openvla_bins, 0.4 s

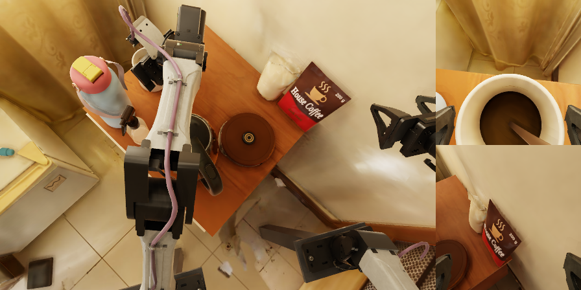R 327 -70 473, -25 -67 70, 97 -18 17, 90. L -176 -215 663, -67 -25 70, 58 -77 27, 89. Camera 710, 11 -24 -97

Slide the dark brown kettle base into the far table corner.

128 132 134 121 132 132 255 130 128 115 122 127 128 255
